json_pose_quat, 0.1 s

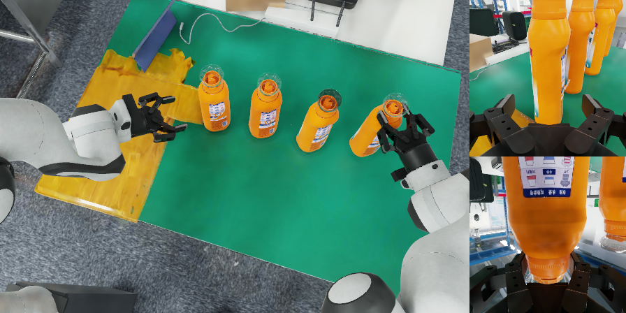R 685 -557 288, 82 57 1, -57 82 -1, 50. L 615 2 163, 57 -75 -33, -80 -61 -1, 85. Camera 169 -266 1223, 32 7 -95, 23 -97 0
{"right": {"position": [0.685, -0.557, 0.288], "rotation": [0.679, -0.214, 0.671, 0.207], "gripper": 0.050}, "left": {"position": [0.615, 0.002, 0.163], "rotation": [0.253, 0.730, -0.364, 0.520], "gripper": 0.085}}

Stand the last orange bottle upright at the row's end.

{"right": {"position": [0.685, -0.556, 0.276], "rotation": [0.676, -0.215, 0.673, 0.210], "gripper": 0.011}}
